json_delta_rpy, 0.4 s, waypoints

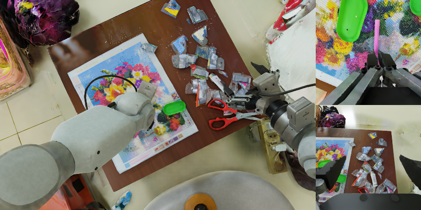R 426 -213 264, 81 13 -57, 15 -99 0, 92. L 424 69 21, 0 0 -100, -74 -67 0, 6. Camera 324 49 1045, 13 -5 -99, -38 -93 0

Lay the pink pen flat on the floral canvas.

{"left": {"position": {"x": -2.6, "y": 0.1, "z": 23.7}, "rotation": {"roll": -0.2, "pitch": 0.1, "yaw": 0.0}, "grip": 0.00}}
